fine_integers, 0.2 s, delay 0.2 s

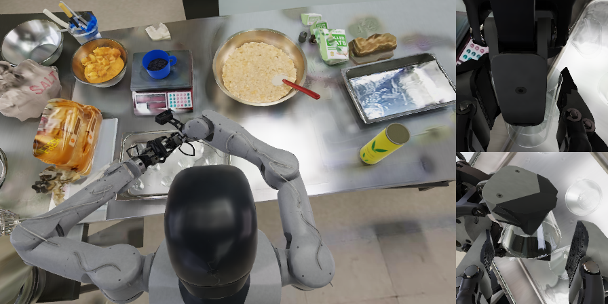R 481 206 175, 2 71 -70, 71 -51 -49, 70. L 488 209 161, 69 -64 -34, -71 -49 -51, 51. Camera 29 -46 1209, 36 0 -93, -4 -100 -2
48057,20609,17514,-22086,-9042,-4014,6995,48773,20930,16143,19729,-15264,17379,5083

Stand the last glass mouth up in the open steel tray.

48043,20949,17201,-22089,-9034,-4032,1649,48767,20935,16124,19743,-15259,17377,1035
